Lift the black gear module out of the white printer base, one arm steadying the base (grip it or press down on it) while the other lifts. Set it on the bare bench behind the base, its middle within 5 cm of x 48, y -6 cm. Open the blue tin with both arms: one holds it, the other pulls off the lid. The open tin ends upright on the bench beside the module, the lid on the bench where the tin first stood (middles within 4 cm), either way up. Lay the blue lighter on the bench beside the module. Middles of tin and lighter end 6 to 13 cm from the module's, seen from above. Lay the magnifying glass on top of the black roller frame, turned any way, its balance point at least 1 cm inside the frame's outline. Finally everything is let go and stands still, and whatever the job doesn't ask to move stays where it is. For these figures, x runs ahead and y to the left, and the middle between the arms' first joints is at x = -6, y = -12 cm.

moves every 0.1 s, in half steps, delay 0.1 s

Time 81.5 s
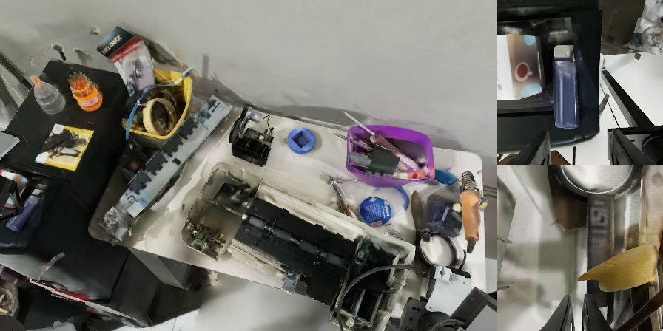C562 R583695278522584550594495467013 L404650310505599515596500471041

R524502490500500500515 L477570497494496499500
R516502496500496500508 L482564500
R508500500 L488560503
R503512503 L492558502
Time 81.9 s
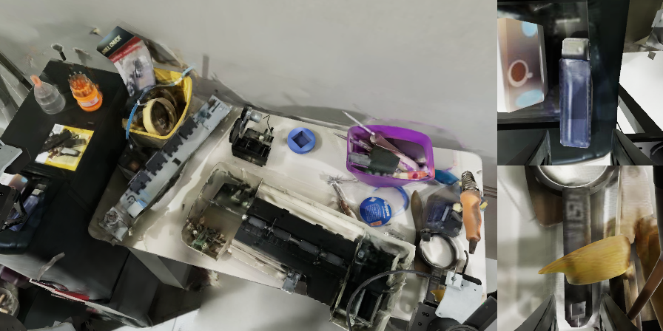C562 R586696276523584549593495465031 L401659309505599513596498473041

R501528504 L494554501
R503540503 L496536501
R498550499 L496522499
R497540497 L499516494
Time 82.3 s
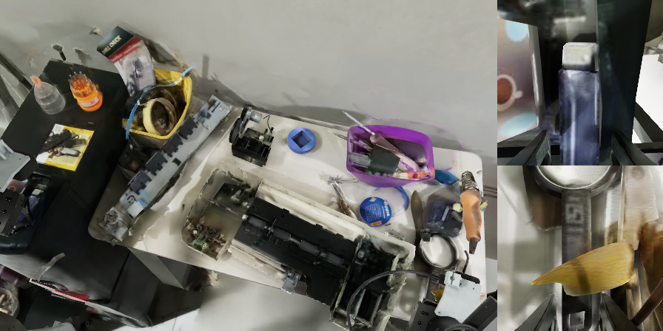C562 R587698277523583551594495466031 L401665310506599513596498473041

R497526497 L499516494
R499516496 L499516494496500501460
R496514493 L499516494496500501460
R496514493 L497518495495500503477
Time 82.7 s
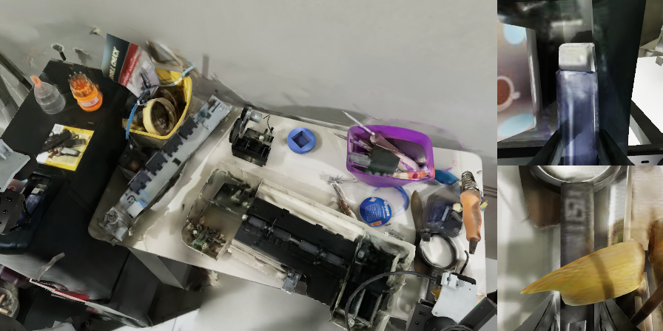C562 R587700278523583551594495466031 L401665310506599515596499472024

R494514491 L498518492492500502477
R494514491 L498518492492500502477
R494512491496500501469 L498518492492500502490
R496510493496500501469 L498518492492500502490
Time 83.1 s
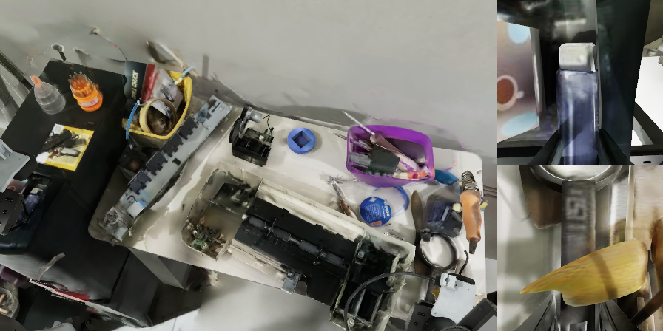C562 R587701278523582552594494467026 L401665310505599515596499472024

R494510491495500503480 L498518492492500502490
R494510491495500503480 L498518492492500502490
R494510491495500503480 L498518492492500502490
R494510493 L498490492492500502490
R496510493 L498464492492500502490
R496500493 L510438500494500501490
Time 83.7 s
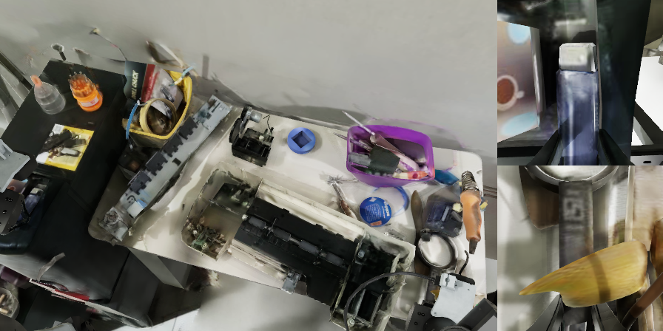C562 R587701278523582552594494467020 L400664310505599515596499473024

R494492491 L528422506
R494490491 L534440498491500498490
R492488494498500500490 L556472501489498497490
R491488498502498500490 L569500506486494495490
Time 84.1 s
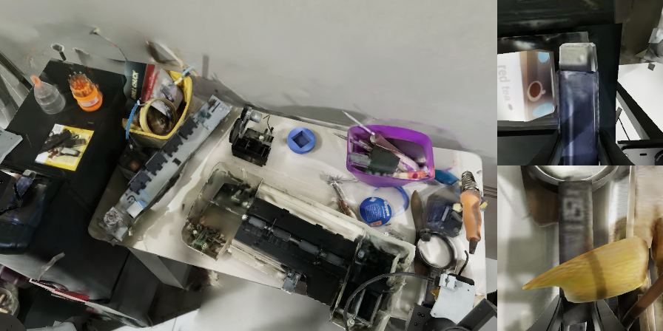C562 R587701277523583551594495467020 L403653314503598518595503470024

R490488500 L585510519487494497490
R493488504506498499490 L565510515489492498490
R491486506508498498490 L559512515492488500490
R490482509510496498490 L560514520492486500490
